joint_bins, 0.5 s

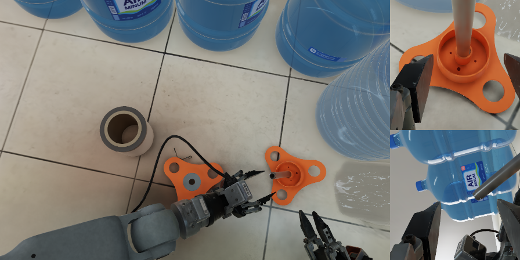R joints -69 46 -19 55 112 -29 -72, 325 -231 188, 68 73 5, -12 17 -98, 45. L joints 64 -74 25 -74 -21 -9 -4, 361 -142 116, 64 -67 -37, -66 -73 18, 55. Camera 290 28 772, 18 7 -98, 41 -91 1

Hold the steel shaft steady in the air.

128 128 128 128 128 128 128 113 118 117 130 148 128 120 133 125
